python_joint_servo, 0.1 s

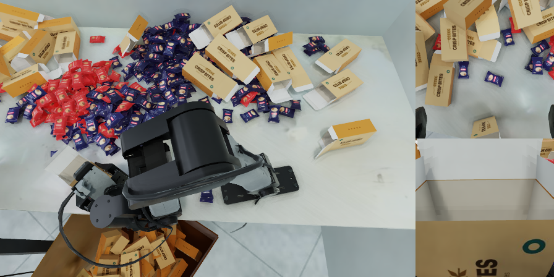R joints 95 119 34 67 47 12, 87 19 61, 68 71 -20, 73 -69 2, 67. L joints 13 76 98 -83 7 11, 278 441 315, 49 -1 -87, 0 -100 1, 98. Camera -121 -246 599, 43 -7 -90, -18 -98 -1
right.servo_j([1.657, 2.074, 0.601, 1.166, 0.827, 0.214])
right.gripper.move(0.067)
left.servo_j([0.222, 1.331, 1.707, -1.442, 0.121, 0.185])
left.gripper.move(0.098)

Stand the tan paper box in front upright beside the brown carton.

right.servo_j([1.657, 2.075, 0.599, 1.170, 0.827, 0.211])
right.gripper.move(0.065)
